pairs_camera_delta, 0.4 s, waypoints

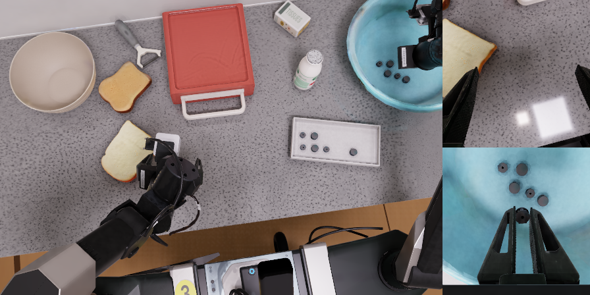R 422 -194 950, -2 -5 100, 100 -7 2, 12. L -96 29 857, 7 -46 89, 99 11 -2, 94. Camera 987, 0 -22 -98

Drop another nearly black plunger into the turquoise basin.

R: position x=+26 y=-21 z=+46 rotation rx=-0.5 ry=+0.2 rz=+0.2 grip=+14 | L: position x=+1 y=+0 z=+0 rotation rx=+0.1 ry=-0.3 rz=-0.5 grip=+1
